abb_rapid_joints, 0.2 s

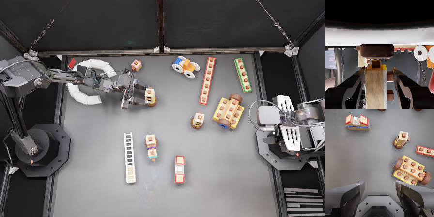R joints 4 -50 40 -3 76 4, 3 -294 235, 0 43 -90, 100 0 0, 50. L joints 47 27 37 68 -62 -23, 196 48 49, -19 -95 -27, 98 -19 0, 42. Camera -146 0 925, 31 0 -95, -3 -100 -1
T_ROB_R: MoveAbsJ [3.6,-50.0,39.9,-3.2,76.0,3.9], vmax, fine, tool0;
T_ROB_R: g_MoveTo 50.5;
T_ROB_L: MoveAbsJ [47.5,27.3,37.2,67.8,-61.8,-23.3], vmax, fine, tool0;
T_ROB_L: g_MoveTo 41.9;

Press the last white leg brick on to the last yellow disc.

T_ROB_R: g_MoveTo 51.4;
T_ROB_L: MoveAbsJ [47.3,28.4,36.7,66.8,-62.5,-21.4], vmax, fine, tool0;
T_ROB_L: g_MoveTo 0.0;
